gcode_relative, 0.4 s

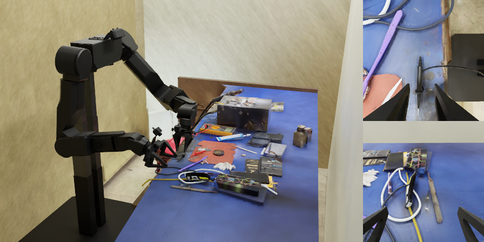R 445 -240 95, 94 -2 -35, -1 -100 2, 99. L 412 -21 46, -1 -42 -91, -100 1 1, 35. Camera 1003 -1598 799, -33 88 -34, 94 35 0

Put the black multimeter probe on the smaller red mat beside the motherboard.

T2 G91 G1 X-2.1 Y-3.0 Z-7.2 A0.3 B-0.1 C-0.7 S35.6
